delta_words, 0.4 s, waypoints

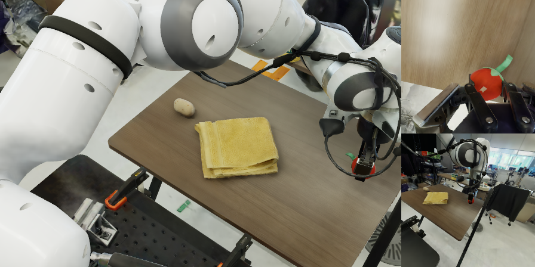R 349 877 717, 0 100 -3, 39 3 92, 40. Camera 943, 0 73 68, 100 0 0

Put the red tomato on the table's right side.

R right 10 down 36 away 7 tipaway 2 ccw 1 close 40
